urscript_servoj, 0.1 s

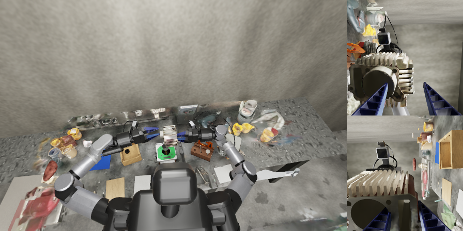R joints -52 -53 31 -76 -152 68 -84, 429 -40 263, 5 100 0, 0 0 -100, 39. L joints -54 83 -43 -105 1 -37 -87, 425 60 347, 29 -96 0, 1 0 100, 56. Camera -106 -21 1155, 62 -2 -78, -5 -100 -1
servoj([-0.9125, -0.9284, 0.5423, -1.3278, -2.6496, 1.1883, -1.4740]) # right
rq_move(159) # right
servoj([-0.9461, 1.4407, -0.7521, -1.8342, 0.0089, -0.6541, -1.5266]) # left
rq_move(117) # left

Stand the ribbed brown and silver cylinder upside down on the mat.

rq_move(254) # right
servoj([-1.0029, 1.4002, -0.7881, -1.8450, -0.0284, -0.6027, -1.5499]) # left
